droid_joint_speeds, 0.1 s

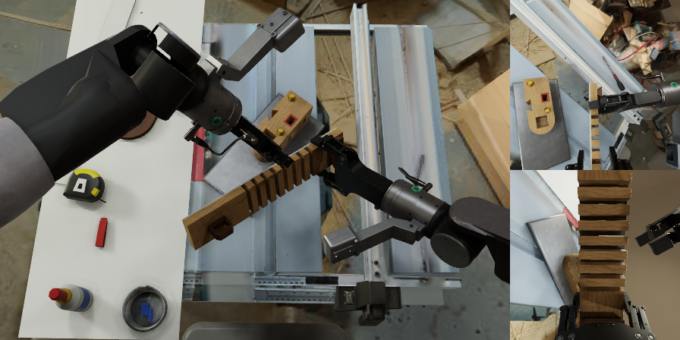R joints 97 64 -128 -115 5 1 -7, 464 -74 132, 60 69 -39, 45 11 89, 60. L joints -123 26 128 -85 -128 53 -20, 443 5 204, -5 -51 -86, -70 -60 39, 38. Camera 172 32 909, 33 0 -95, 1 -100 0

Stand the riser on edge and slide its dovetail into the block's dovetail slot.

[-0.04, 0.00, 0.00, 0.06, -0.02, -0.07, -0.11, 0.73, 0.00, 0.00, 0.00, 0.00, 0.00, 0.00, 0.00, 0.48]
